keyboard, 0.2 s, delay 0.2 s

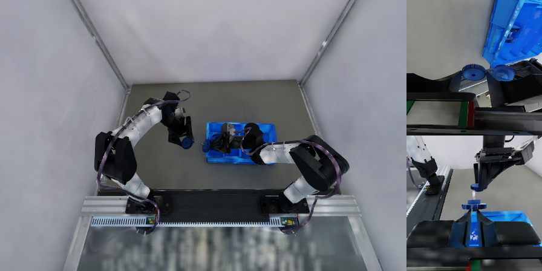R 6 717 341, -99 10 8, 8 2 100, 12. L -112 729 376, 39 92 1, 92 -39 6, 62. Camera 855, -4 87 48, 100 4 0

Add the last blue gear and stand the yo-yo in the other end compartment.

R> x12 L> d2 r18 s3 e3 l7 x41
